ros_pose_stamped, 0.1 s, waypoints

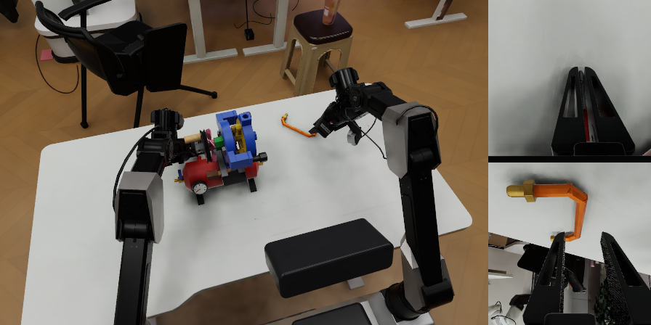R 514 -278 55, 41 30 -86, -66 75 -5, 30. L 560 83 15, 48 -50 -72, -29 -86 41, 4. Camera -51 109 805, 55 -16 -82, -27 -96 0
right_pose: {position: {x: 0.5136, y: -0.2781, z: 0.0550}, orientation: {x: -0.348, y: 0.900, z: 0.070, w: 0.253}}
right_gripper: {position: 0.0295}
left_pose: {position: {x: 0.5602, y: 0.0830, z: 0.0147}, orientation: {x: 0.923, y: -0.084, z: 0.285, w: 0.246}}
left_gripper: {position: 0.0044}

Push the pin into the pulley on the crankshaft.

right_pose: {position: {x: 0.5138, y: -0.2785, z: 0.0554}, orientation: {x: -0.349, y: 0.899, z: 0.069, w: 0.254}}
right_gripper: {position: 0.0284}
left_pose: {position: {x: 0.5515, y: 0.1066, z: 0.0416}, orientation: {x: 0.924, y: -0.083, z: 0.281, w: 0.245}}
left_gripper: {position: 0.0000}
